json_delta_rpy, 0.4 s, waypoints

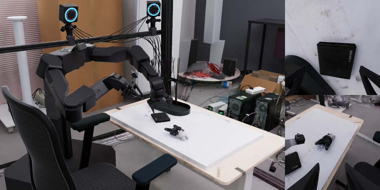R 528 -153 217, 86 6 -51, 7 -100 0, 45. L 594 48 73, 15 13 -98, -82 -54 -20, 99. Camera 1049 -1623 797, -31 89 -34, 95 33 0

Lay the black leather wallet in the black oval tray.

{"right": {"position": {"x": -2.7, "y": 0.3, "z": 1.4}, "rotation": {"roll": -0.1, "pitch": -0.5, "yaw": 0.3}, "grip": 0.46}, "left": {"position": {"x": -2.7, "y": 0.2, "z": -5.9}, "rotation": {"roll": 0.0, "pitch": 0.4, "yaw": 0.0}}}
